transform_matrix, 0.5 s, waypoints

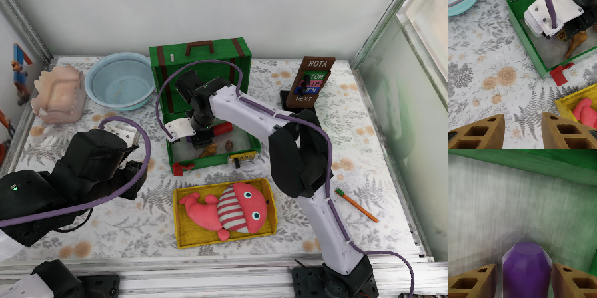R 406 36 25, 11 23 -97, 92 35 19, 40. L 237 163 182, 61 -18 -77, -27 -96 1, 27. Camera -5 1 702, 48 -7 -88, -4 -100 6
right matrix: -0.378 0.919 0.110 0.406 0.910 0.347 0.229 0.036 0.172 0.187 -0.967 0.025; gripper: 0.040
left matrix: 0.743 -0.267 0.613 0.237 -0.201 -0.964 -0.177 0.163 0.638 0.008 -0.770 0.182; gripper: 0.027

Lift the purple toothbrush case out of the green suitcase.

right matrix: -0.375 0.921 0.110 0.406 0.911 0.343 0.229 0.036 0.173 0.186 -0.967 0.025; gripper: 0.000
left matrix: 0.706 -0.377 0.599 0.250 -0.276 -0.926 -0.257 0.141 0.652 0.016 -0.758 0.188; gripper: 0.028
